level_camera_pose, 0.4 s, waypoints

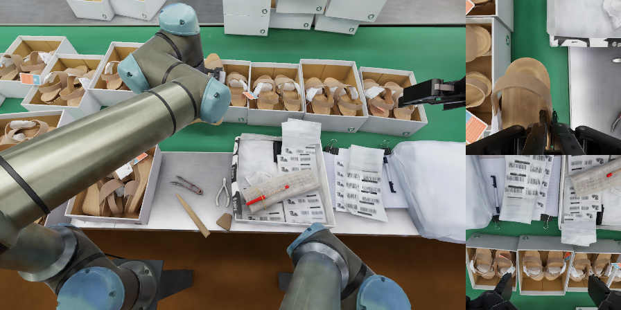R 380 351 295, 1 89 46, -100 -1 5, 87. L -112 570 454, 1 100 4, -7 4 -100, 6. Camera 757, -1 89 46, 100 1 0
R595588324501589546400499505087 L472643363501600504493504400006

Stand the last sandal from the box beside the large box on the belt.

L472665364500600504492504400000
